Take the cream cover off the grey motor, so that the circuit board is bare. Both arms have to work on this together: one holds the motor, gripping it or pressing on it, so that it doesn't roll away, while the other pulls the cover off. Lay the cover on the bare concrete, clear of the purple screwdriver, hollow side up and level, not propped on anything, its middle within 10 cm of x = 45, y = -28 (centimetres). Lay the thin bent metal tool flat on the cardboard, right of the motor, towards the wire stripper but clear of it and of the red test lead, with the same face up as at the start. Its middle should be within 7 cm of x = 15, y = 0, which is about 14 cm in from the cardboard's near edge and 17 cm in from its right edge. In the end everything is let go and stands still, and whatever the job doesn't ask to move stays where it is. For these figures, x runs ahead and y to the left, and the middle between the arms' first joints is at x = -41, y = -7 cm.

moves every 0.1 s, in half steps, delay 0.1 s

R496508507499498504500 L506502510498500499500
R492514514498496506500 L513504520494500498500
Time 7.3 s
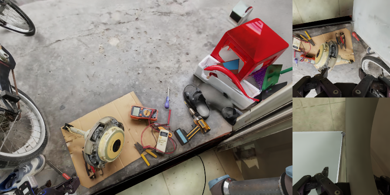C565 R680609292492586550403505477087 L421682251487586549403500474087

R488522521497492510500 L519504528492500498500
R486528527497492512500 L523504536490500497500
R484530529496490513500 L525504538490500497500
R484532529496490513500 L526504541488500497500
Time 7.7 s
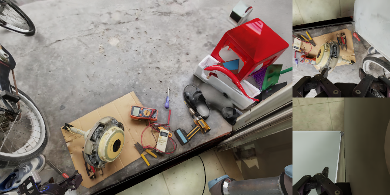C565 R678612295486586549404500473087 L424683254489588545403501474087

R483530531496490513500 L525504542488500499500
R482524526497492512500 L523504538490500499500
R482526526497490512500 L520504539490498499500
R482528526495490511500 L516506540490498497500
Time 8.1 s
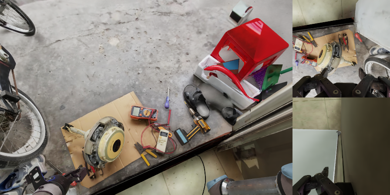C565 R676615297481586547405496470087 L426683259489590542403500474087

R482530528494490513500 L515506544488496497500
R479532529494490513500 L514506546488496497500
R477532529494490513500 L514506547488496497500
R477532529494490513500 L514506547488496499500
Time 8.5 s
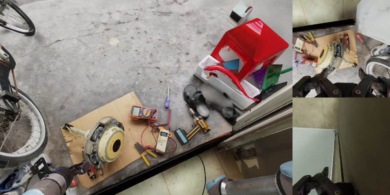C565 R674619301474586544407489466087 L428684264490593537404500473087

R477534529494490513500 L514508547488496499500
R478526525497492512500 L511506541490498499500
R477528523495492511500 L504508538490496497500
R475526522495492509500 L497508539490494497500
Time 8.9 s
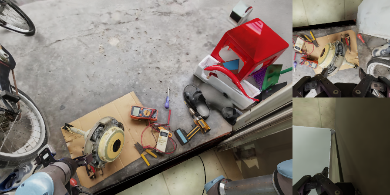C565 R672622304468585541408484463087 L430685269490594533404500472087

R473528523495490511500 L492508542488492497500
R472530525495490511500 L488508544488492499500
R470530525495490511500 L486508544488492499500
R470532525494490513500 L485510546488492499500
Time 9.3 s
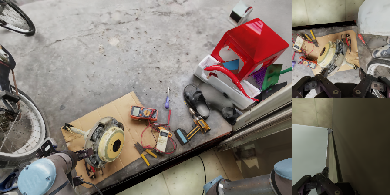C565 R668626307462585538411478460087 L428686274490596527405499468087

R470532525495490511500 L485510546488492499500
R473526523495490511500 L487508540490492499500
R471526521495490511500 L485508539490492499500
R471528521495490511500 L481508538492492500500
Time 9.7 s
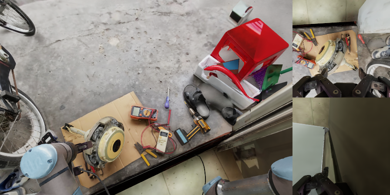C565 R665629310458584535413474457087 L427687279490597523406498466087

R471532523495490511500 L479508538492490500500
R469532522493490510500 L477508539492490500500
R469532522493490510500 L477508539490490499500
R467530522493490510500 L477510539490490499500
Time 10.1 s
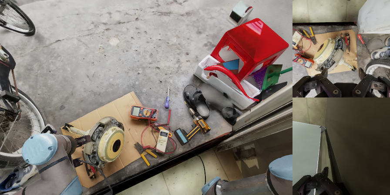C565 R662633312452582531417469454087 L424688283489598519408497462087

R467532522493492510500 L474510540490490499500
R469532520493492510500 L477508539490490499500
R466528511494494507500 L475508539490490497500
R462522502496498501500 L477508537492490498500
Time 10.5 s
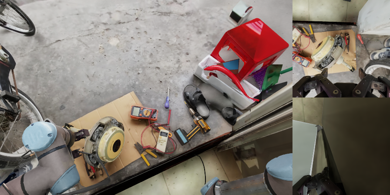C565 R658637315448581526420464452087 L421689288489598514409496458087

R458516494497500497500 L475508539492490498500
R456512488496502493500 L475510539492490500500
R454512485496504491500 L475510539490490499500
R453512483497504489500 L475510539490490499500
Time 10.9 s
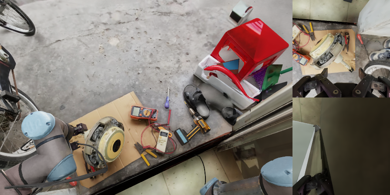C565 R653639314450583525419465453087 L418691293489599510411495454087

R453512483497504489500 L477510539490490499500
R455510483497504489500 L477510539490492499500
R455510483497504489500 L477510539490492499500
R455510483497506489500 L477510539490492499500
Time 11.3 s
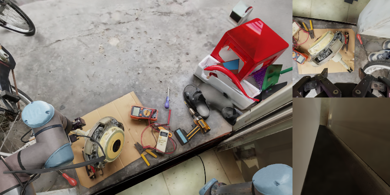C565 R648640312453585525417468455087 L415692297489599506413494452087

R453510483497506489500 L475510539490490499500
R453512483497506489500 L475512537492490500500
R453512483497504489500 L475512537492490500500
R453512483497504489500 L475512539492490500500
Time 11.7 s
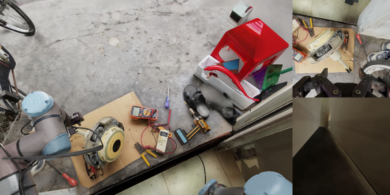C565 R643641310458587525414471458087 L412693301489599502415492448087

R453512483496504491500 L475512539490490499500
R455510483498504491500 L477512537490490499500
R455510483498504491500 L477514537490490499487
R455510483497504489500 L478518535490488499487
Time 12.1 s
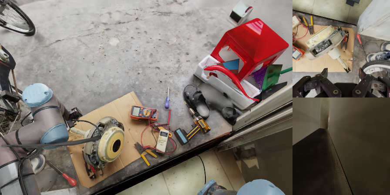C565 R637643308462589525412474459087 L409695306490599497417490445087

R455510483497504489500 L478522533490488499487
R455512483497506489500 L476524533490488499490
R455512483497506489500 L476524533490488499495
R455512483497506489500 L476524533492488500500
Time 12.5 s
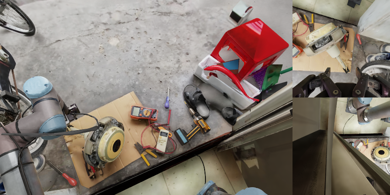C565 R631644306467591524410478462087 L406697310490599493420488441074

R453512483497504489500 L476524533492488500500
R455510483496504491500 L479524531492490500500
R455510483496504491500 L479528529491490502500
R455510483496504491500 L480532526491490502500
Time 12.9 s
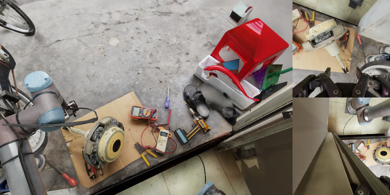C565 R627645304471593523409481463087 L404700313491599489422486438074

R455512483498506491500 L483536524491488502500
R454512485498506491500 L483538524491488502500
R454512485498506491500 L483538522492488500500
R454512485496504491500 L483538522490488499500
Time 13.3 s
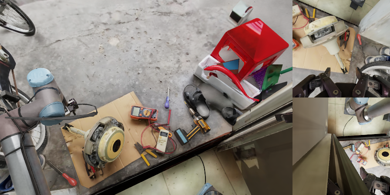C565 R621647302475594523407484466087 L401704317491598485426483435074

R452512485496504491500 L483538522490488499500
R454512485496504491500 L484538520491488502500
R454512487496504491500 L485540517491490502500
R454512487498506491500 L485542515493490502500
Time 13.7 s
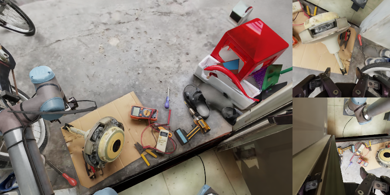C565 R615648301479595522406487468087 L399709319492598481429480432074

R454514487498506491500 L489544511493490502500
R454514487498506493500 L489544509493490502500
R453514489498506493500 L489546509494490500500
R453514489498506493500 L489546509494490500500
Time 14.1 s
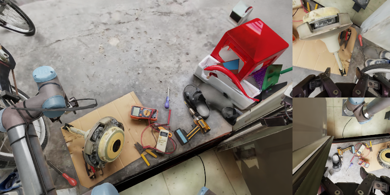C565 R610650299483596521405490470087 L398714320492597477432478430074

R453514489498506493500 L489546509494490500500
R455514489498504493500 L489544509493490502500
R455514489498504493462 L490546507493490502500
R455514489498506493462 L490546506493490502500
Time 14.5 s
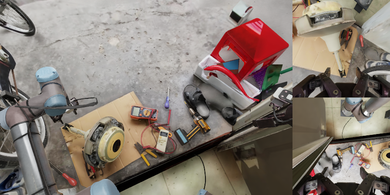C565 R604652298486597521404492472087 L397719321492596475435476428074

R455514491497506495462 L493546504495490503500
R453514491497506495490 L493548502495490503500
R453514491497506495472 L493550502495490503500
R452514493497506495487 L494550500495490503500
